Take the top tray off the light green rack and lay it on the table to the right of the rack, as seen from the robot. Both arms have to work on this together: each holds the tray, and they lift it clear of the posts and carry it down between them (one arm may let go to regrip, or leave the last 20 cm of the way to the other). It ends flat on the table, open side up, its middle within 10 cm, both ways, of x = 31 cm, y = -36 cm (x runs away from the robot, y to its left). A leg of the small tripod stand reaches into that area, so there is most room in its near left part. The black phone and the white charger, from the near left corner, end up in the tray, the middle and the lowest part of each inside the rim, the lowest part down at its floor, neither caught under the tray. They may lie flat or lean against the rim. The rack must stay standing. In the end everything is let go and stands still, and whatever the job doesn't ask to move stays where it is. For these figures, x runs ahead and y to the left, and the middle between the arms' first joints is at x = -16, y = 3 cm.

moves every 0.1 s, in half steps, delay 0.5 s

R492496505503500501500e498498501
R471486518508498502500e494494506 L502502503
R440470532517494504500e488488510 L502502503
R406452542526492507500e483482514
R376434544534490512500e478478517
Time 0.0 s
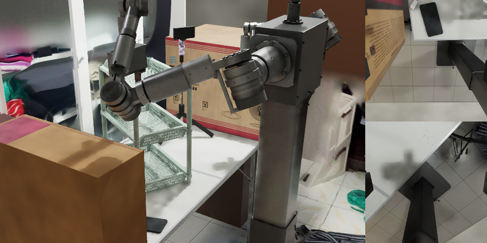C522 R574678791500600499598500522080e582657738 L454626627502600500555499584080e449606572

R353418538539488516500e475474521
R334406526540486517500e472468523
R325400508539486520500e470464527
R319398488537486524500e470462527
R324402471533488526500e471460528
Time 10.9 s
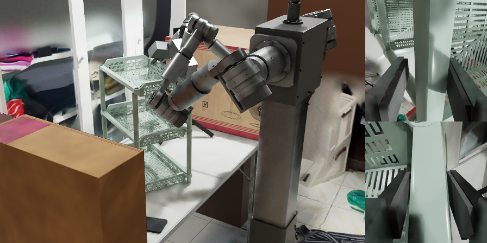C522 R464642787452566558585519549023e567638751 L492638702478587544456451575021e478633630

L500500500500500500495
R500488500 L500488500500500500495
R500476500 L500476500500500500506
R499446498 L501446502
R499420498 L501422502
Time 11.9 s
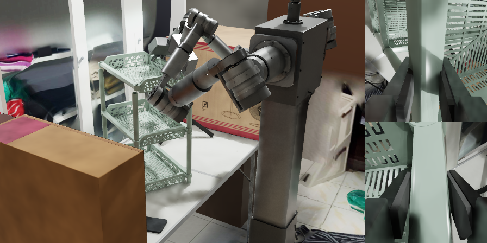C522 R465632786452566558585518550023e565634751 L492628703479587544455451575014e478628633

R511500502500504500500 L503500501500504500500
R524498504501506502500 L508500502500508500500
R527498504501506502500 L510500501501508502500
R528498506500506500500 L510500501501506502500
R528498506500506500500 L512500500500506500500e490492492
R528498506501506502500 L512500500500506500500e488490493
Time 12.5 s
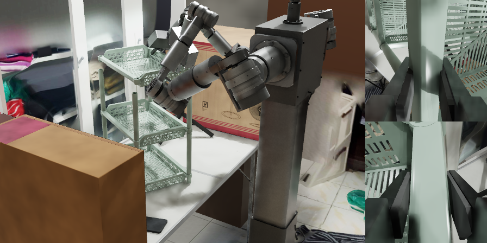C522 R465630787452566558585519549022e563631749 L492626703479587545455451575014e477623635

R518498503 L504500500
R518500503500504500500 L506500501501504502500
R525498505502504499500 L508500502500506500500
R528496506503506501500 L510500501500506500500
R528498506501506502500 L510500501503506501500
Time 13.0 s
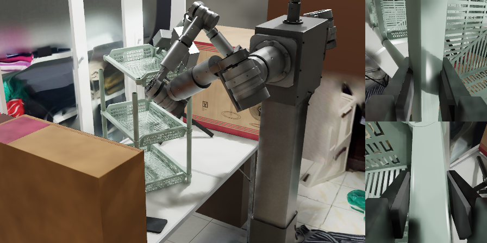C522 R473629788455565561588520544022e565634750 L495626703481587546460450577014e476623634

R528498503500506500500 L510502501503506501500
R525498505 L509502499500506500500
R524496504503504501500 L510500501500506500500
R527496504503506501500 L510500501500506500500
R528498506500506500500 L510502501500506500500
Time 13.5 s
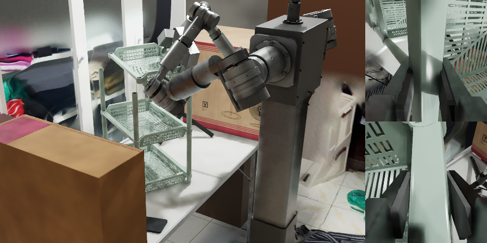C522 R478628789457565563589519540022e566636750 L497626703483586547463450578014e475622633

R528498506500506500500 L509500503503508501500
R529496505503506501500 L508500502503508501500e493498493
R524498504 L507502500
R524498504500504500500 L507502500500506500500
R527498504500506500500 L510500501500506500500
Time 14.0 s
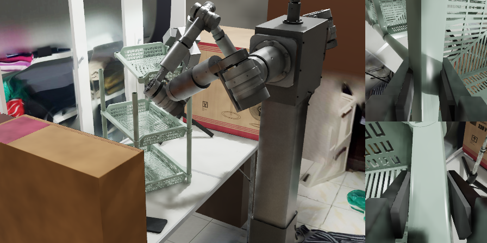C522 R486628790461564566592519535022e567639751 L499626703485586549467449579014e475623633

R527496504502506499500 L510500501501506502500
R529496505502506499500 L509500503501506502500
R529498505503506501500 L509502503500508500500
R528498506503506501500 L508502502500508500500
R528498503500506500500 L510500501500506500500
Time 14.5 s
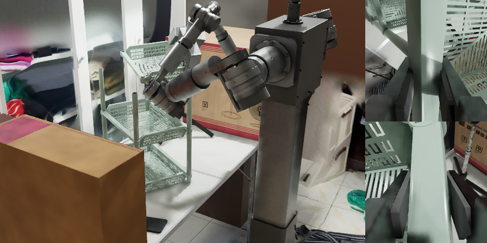C522 R492627791464564568593519531022e568640752 L501626704488585551471448580014e475623632

R528496503500506500500 L510500501500506500500
R529496505503506501500 L509500503503508501500
R529496505503506501500 L509502503503508501500
R528498503500506500500 L508502502500508500500e491496494
R525498503500506500500 L508500502500506500500e491494494
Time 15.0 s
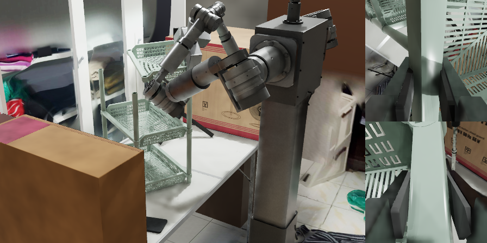C522 R500626792468563571595519525022e570642753 L504626704491585552476447582014e475623632

R527496504503506501500 L507500503501506502500
R528496503502506499500 L509502503501508502500
R528498503500506500500 L509502503500508500500
R528496503501506502500 L508500502500508500500
R528496503503506501500e503510486 L508500502501508502500
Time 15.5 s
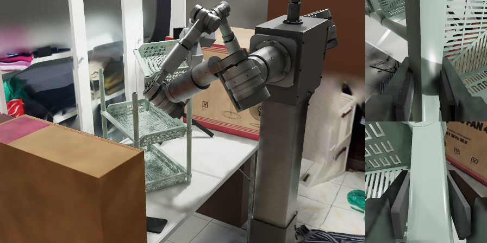C522 R507625793472562573596518521022e571643754 L507626705494584553480447582014e475624632

R525496503502506499500e503510482 L508500505503506501500
R525500498499506498500 L508502505502506499500
R527498502500506500500 L509502503500508500500
R527498502503506501500 L509500503501508502500
R528498503503506501500e505510485 L509500503501508502500
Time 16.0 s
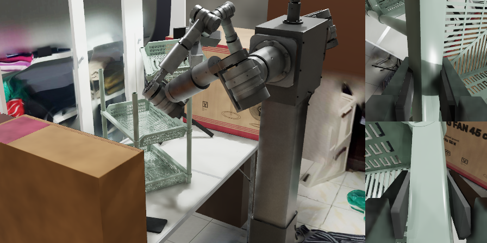C522 R515624794476560576597519516022e572644755 L509626706497584555486445583014e474624632

R528498503502506499500e503510479 L509502503500508500500
R523500499 L507502503500506500500
R524498501500506500500 L507500503501506502500
R527496502500506500500 L508500505503508501500e494496494
R527496502502506499500e503508482 L509502506502508499500e493496493
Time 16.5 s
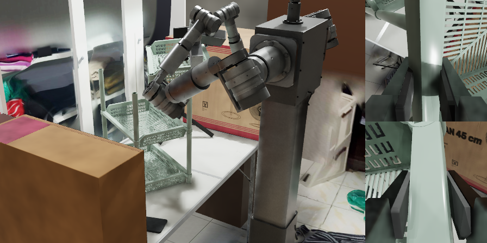C522 R523623795481559578598518510022e572646753 L511626707500583556491444583014e475624632

R528496503503506501500e503510475 L508502505500508500500
R527500497500506500500 L508500505501508502500
R528498499500506500500 L508500505501508502500
R527496502500506500500 L508502505500506500500
R530496502502506499500e503508482 L509500506500508500500
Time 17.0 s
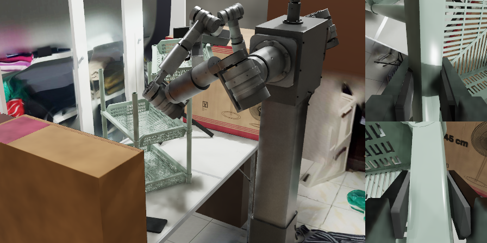C522 R529622795486559579598517505022e573648751 L514626709504582557495443582014e474624631

R529496500502506499500e503510475 L509500506501508502500
R527502497500506500500 L509502506503508501500
R526498500500506500500 L508502505502508499500
R526496500502506499500 L506502506500508500500
R527496502503506501500e503506482 L507500507501508502500
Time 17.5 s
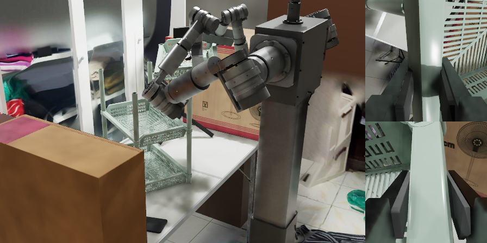C522 R537621796491558581599517499022e574649748 L516626710508582557500443582014e474625631

R527496502502506499500e504508476 L509500506501508502500
R527500497500506500500 L509502506500508500500
R528498499500506500500 L509502506502508499500
R529498500502508499500 L509500506503508501500e495494496
R524496501502506499500e502504484 L506502506501506502500e493492497
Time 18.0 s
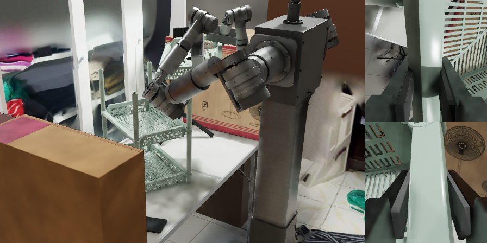C522 R544621796495557582598517494021e574650746 L518626712511581557505442581014e475625631

R524496501501506502500e503504482 L504502507501506502500
R527498497500506500500 L507500507500508500500
R528498499502506499500 L510500508500508500500
R528496499502506499500 L508500509501508502500
R529496500502508499500 L508502509502508499500
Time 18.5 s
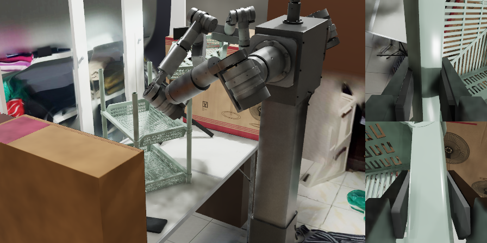C522 R551620796500557582598517488021e575651744 L520626713515580557509441580014e475625631

R527496502500506500500e501502487 L507502507502508499500
R526496500500506500500e501504483 L507502507501508502500
R527498497500508500500 L510500508501508502500
R528498499502508499500 L508500509500508500500
R529496500502506499500 L509500511502508499500
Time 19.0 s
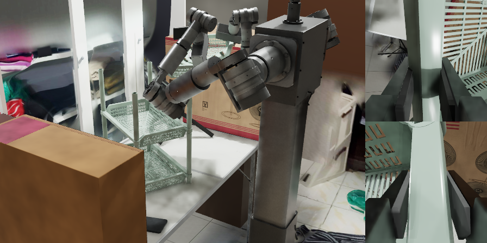C522 R558620796506556582597517482021e575652742 L523626716518580557514441579014e475625632

R529496500502506499500 L509500511502508499500e494494499
R523496499502506499500 L507502507500508500500e493492497
R525498498501506502500 L505502508501508502500
R528496499501508502500 L508500512503508501500
R528496499502508499500 L509502511502508499500
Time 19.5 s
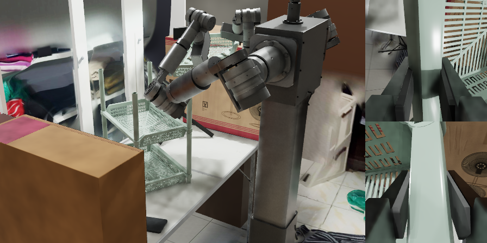C522 R566618795512555582596516475021e575652740 L525626718523579556519440577014e476625632

R528496499502508499500e502504492 L509502511500508500500
R528496499502508499500 L509500511501508502500
R525498498500506500500 L508500509503508501500
R525500498500506500500 L508504509500508500500
R528504499502506499500 L509508511500508500500e498496501
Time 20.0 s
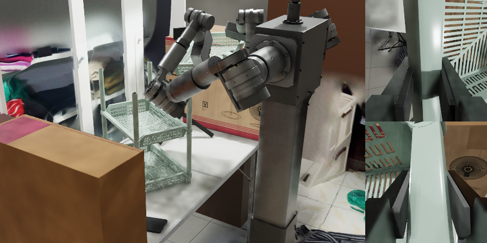C522 R573617795517555582594516469021e576653740 L527627721527579556524439575014e476624633

R528504499502506499500 L512508511502508499500
R528504499502508499500 L509510511502508499500
R528504499501508497500 L511508510500508500500
R528504499501506497500 L511508510500508500500
R523512499 L510514508
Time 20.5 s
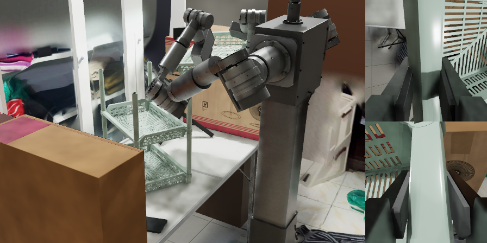C522 R580617795522554581592516464021e576653739 L530627723531578554528438573014e477624634

R521520499500504500500 L510522505499504498500
R519522497 L511526502
R518522498499504498500 L511526502501504497500
R519522500498504497500 L514528503
R519520500 L511526502499504498500e498508494
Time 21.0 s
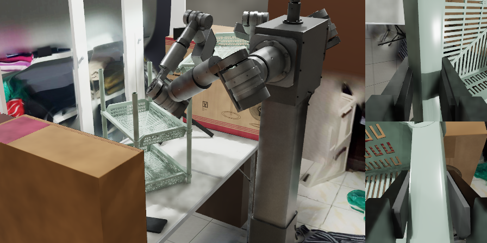C522 R587619794528553580590515459021e579656739 L533630726535577553532437571014e478625635

R513522499 L509526499e497508492
R506526498 L505528497
R504528500500500496500 L507530496499500498500
R507528500 L508530495
R507528500 L508530495
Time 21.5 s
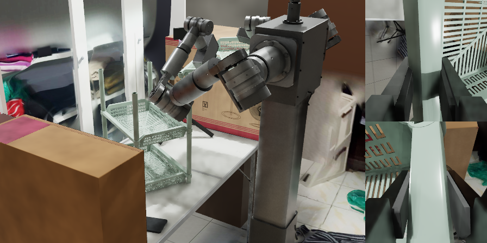C522 R592624794531553579589513456021e583661739 L536636727538577551532437571014e479629634

R504524500499498498500 L507524496
R504524500e525518479 L506524494497500499500
R503528501e527520475 L506528494e518532495
R501532497496498498500 L506530494499500498500e522536493
R503530498 L508530495
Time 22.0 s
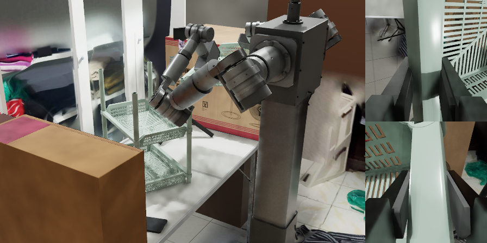C522 R593631794532553579589512456021e589666739 L538643727539577551531437571014e480633632

R503530501 L506530494500498500500
R503528501 L506530494
R503528501499498498500e531518478 L506530494497500499500
R503530501e531518471 L506530494e526532495
R502532496 L504528495e530536495
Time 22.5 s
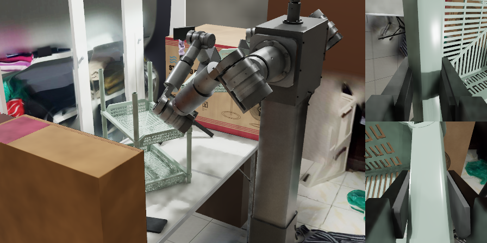C522 R593638793531554578590510457021e596671736 L539650725539577550530438572014e483640630

R503530498498498497500 L509528496499500498500
R503530501 L507530496
R503530501 L506530494
R503518501e519508481 L502518496
R503516501e518506476 L503518498499500498500e524524496
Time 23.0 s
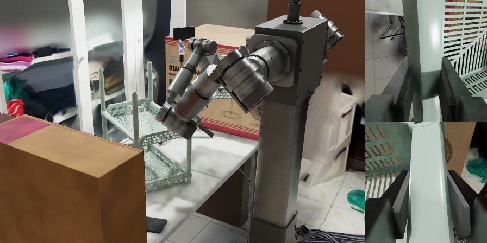C522 R593645793530554578590510458021e603675733 L540656724539578550529438573014e485645628

R502526496497500499500 L503524498e530530495
R503530498 L508528495
R503530501497498499500 L507528496498498501500
R503530501 L504530495
R503524501 L507526496
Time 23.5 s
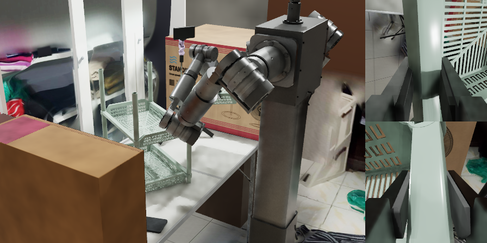C522 R594652793530555578591509459021e610679732 L541662724539578550528439574014e489651626

R503524501e526508485 L502526496e526526493
R503528501e530508483 L502526496499502498500e531528492
R503532498 L509528496
R504530500499498498500 L505528497498500501500
R504528500 L503528498
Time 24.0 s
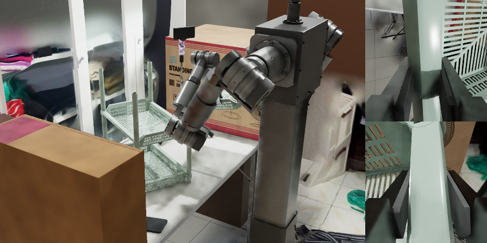C522 R594659793529556577591508460021e616681730 L542669723538578549526440575014e493656624

R503524501 L503524498
R503526501 L502524496e526522493
R503528501497500499500 L502526496e531524492
R503528501 L508528497499500498500
R503528501 L505528497
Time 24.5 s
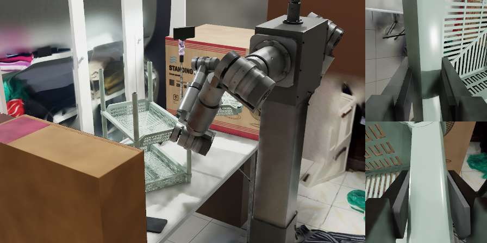C522 R594666793529556577592507461021e623683728 L543676722538579549526440576014e498661621

R504530500 L503528498
R504530500 L503528498498500501500
R503518501 L502518499e525514498
R503518501 L503518498e527516497
R503524501498500501500 L505524497
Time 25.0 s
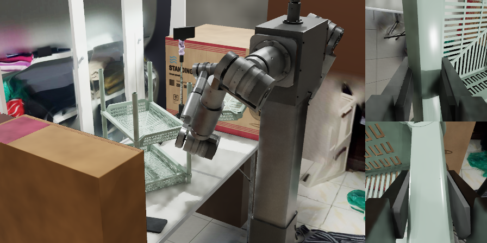C522 R594673793529557577592507461021e629685728 L543682722538579549526441576014e502665619

R502530499 L503526498
R503530501 L502528499498500501500
R503530501 L502528499
R503526501 L503524498e524512496
R503526501498500501500 L503524498e527514497
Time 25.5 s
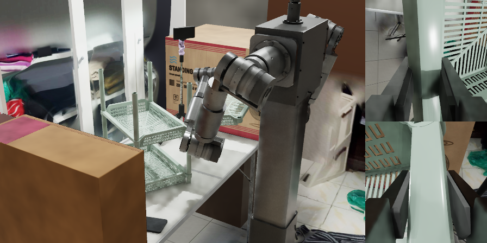C522 R595679793528558577592507461022e634686728 L544688721537579548525441577014e506669617

R503526501 L504524500498502501500
R504528500 L502526499
R504530500 L502526499
R504530500 L502526499
R503530501498500501500 L502526499e521510496
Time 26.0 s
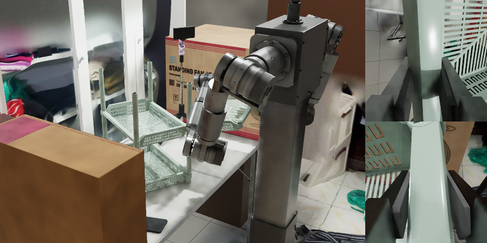C522 R595686793528559576592507461022e639686727 L544694721537580548526442577014e508671615

R503518501 L501518497e523510499
R503518501 L504518500498502501500
R503524501 L503522501
R504530500 L500524500
R503530501 L500526500
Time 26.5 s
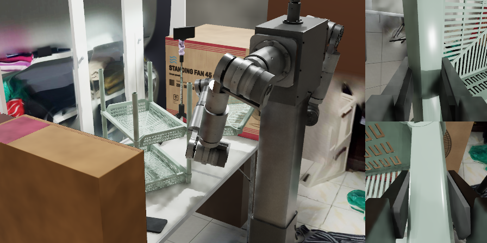C522 R595694793527560576592508461022e643686727 L544701721536581547526443578014e511673614

R503528501498500501500 L502526499498502501500
R504526500 L502524499e519506500
R504526500e511498488 L500522500e521508499
R503528501498502501500 L503524501499502503500
R504530500 L501526502
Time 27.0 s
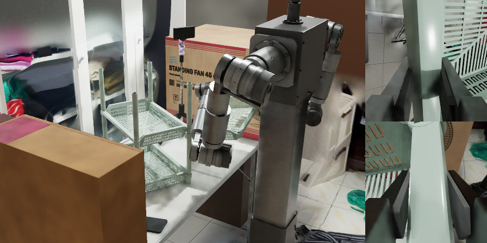C522 R596700793527560575592508461021e647687726 L544706722536581546527444578014e514674613

R503528501 L501526502
R503528501499500503500 L500526500
R503526501 L500522500
R504526500 L500522500499502503500
R503528501500502500500 L500524500e516504502
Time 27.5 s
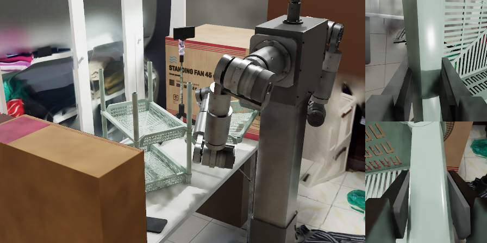C522 R596707793527561575591508460022e650686724 L544712722535582545528445578014e517676612

R503530501 L501524502e518504503
R503530501499502503500 L503524501498502501500
R503528501 L500524500
R504524502 L498522501499502503500
R504526502498502501500 L499524503
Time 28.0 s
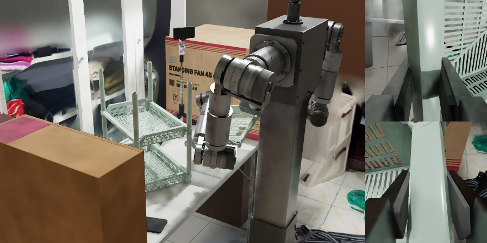C522 R596714793526562574591509460021e652686724 L544718722535583545529445579014e518676611

R503528501 L499524503499502503500
R504528500499502503500 L498524501
R504528500 L498524501499502503500
R504530502 L498526501
R503526501498502501500 L499522503499502503500e515502505
